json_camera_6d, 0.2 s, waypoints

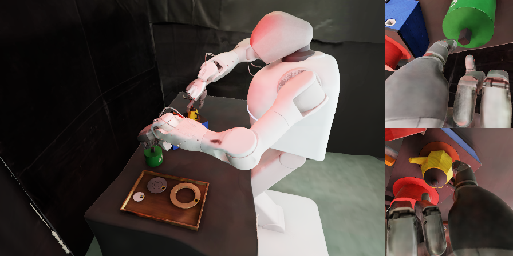R 9 -118 1235, -15 66 73, 85 -29 44, 66, tips -54 -57 200, -52 -138 201, -24 -78 95, -3 -79 90, 15 -86 80. L -195 80 1052, -4 65 76, -100 -3 -2, 27, tips -47 77 195, -46 113 195, -26 77 97, -6 78 92, 12 85 81. Camera 784, 0 -82 -58
{"right": {"position": [0.009, -0.118, 1.235], "rotation": [-0.503, -0.692, 0.518, 0.851, -0.290, 0.437], "gripper": 0.066, "thumb": [-0.054, -0.057, 0.200], "index": [-0.052, -0.138, 0.201], "middle": [-0.024, -0.078, 0.095], "ring": [-0.003, -0.079, 0.090], "little": [0.015, -0.086, 0.080]}, "left": {"position": [-0.195, 0.080, 1.052], "rotation": [-0.012, 0.762, -0.648, -0.999, -0.035, -0.022], "gripper": 0.027, "thumb": [-0.047, 0.077, 0.195], "index": [-0.046, 0.113, 0.195], "middle": [-0.026, 0.077, 0.097], "ring": [-0.006, 0.078, 0.092], "little": [0.012, 0.085, 0.081]}}

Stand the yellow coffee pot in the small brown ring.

{"right": {"position": [0.010, -0.126, 1.227], "rotation": [-0.503, -0.690, 0.520, 0.851, -0.290, 0.439], "gripper": 0.069, "thumb": [-0.054, -0.058, 0.200], "index": [-0.052, -0.137, 0.201], "middle": [-0.024, -0.078, 0.095], "ring": [-0.003, -0.079, 0.090], "little": [0.015, -0.086, 0.080]}, "left": {"position": [-0.195, 0.080, 1.052], "rotation": [-0.012, 0.762, -0.647, -0.999, -0.034, -0.022], "gripper": 0.029, "thumb": [-0.047, 0.078, 0.195], "index": [-0.046, 0.112, 0.195], "middle": [-0.026, 0.077, 0.097], "ring": [-0.006, 0.079, 0.092], "little": [0.012, 0.085, 0.081]}}
